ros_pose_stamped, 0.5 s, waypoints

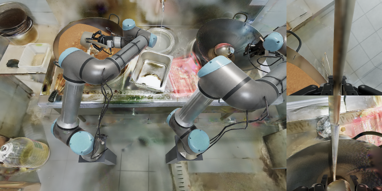R 510 -687 319, 27 10 -96, 16 98 15, 42. L 631 334 332, 8 100 4, 59 -8 80, 15. Camera -169 -5 1086, 46 -1 -89, -2 -100 1
right_pose: {position: {x: 0.5100, y: -0.6870, z: 0.3188}, orientation: {x: 0.092, y: 0.985, z: 0.063, w: 0.132}}
right_gripper: {position: 0.0419}
left_pose: {position: {x: 0.6309, y: 0.3342, z: 0.3319}, orientation: {x: -0.243, y: -0.650, z: -0.692, w: 0.198}}
left_gripper: {position: 0.0146}

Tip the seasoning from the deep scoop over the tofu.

right_pose: {position: {x: 0.5101, y: -0.6870, z: 0.3189}, orientation: {x: 0.091, y: 0.985, z: 0.062, w: 0.132}}
right_gripper: {position: 0.0421}
left_pose: {position: {x: 0.6163, y: 0.3547, z: 0.3434}, orientation: {x: -0.098, y: -0.807, z: -0.566, w: 0.134}}
left_gripper: {position: 0.0000}
